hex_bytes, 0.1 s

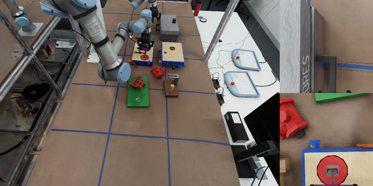R 55 838 1063, 0 100 0, -99 0 13, 65. L 181 870 1559, 24 97 -1, -97 24 4, 42. Camera 986, 1 82 58, 100 -1 0

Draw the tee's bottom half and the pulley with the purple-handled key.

800800800800800800B9A800800800800800800866
